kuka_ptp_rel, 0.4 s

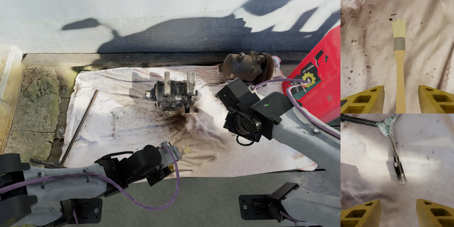R joints 33 77 52 -56 17 59, 231 -216 97, 29 -16 -95, -46 -89 1, 35. L joints -65 89 24 17 -1 -2, 144 10 8, 31 -60 -74, -89 -45 0, 35. Camera 10 2 710, 40 -1 -92, -2 -100 0

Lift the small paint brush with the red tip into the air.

R: PTP_REL {A1 0.07, A2 0.00, A3 0.01, A4 0.00, A5 0.00, A6 0.00}
R: GRIP(35.9)
L: PTP_REL {A1 0.05, A2 0.04, A3 0.27, A4 -0.72, A5 0.16, A6 -0.20}
L: GRIP(0.0)
